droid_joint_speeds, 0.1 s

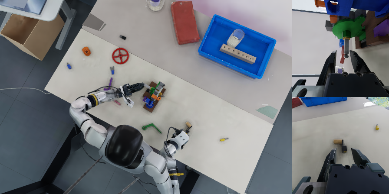R joints 33 -42 13 -44 50 13 -52, 188 -229 41, 76 -32 -56, -39 -92 -1, 37. L joints -31 57 -59 6 35 -15 29, 315 67 83, 66 -75 -4, -8 -1 -100, 33. Camera 49 -72 1468, 16 7 -98, 40 -91 0

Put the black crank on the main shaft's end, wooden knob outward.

[0.00, -0.02, 0.01, 0.00, 0.01, -0.02, -0.01, 0.56, 0.03, -0.12, -0.02, -0.01, 0.17, 0.16, 0.08, 0.58]
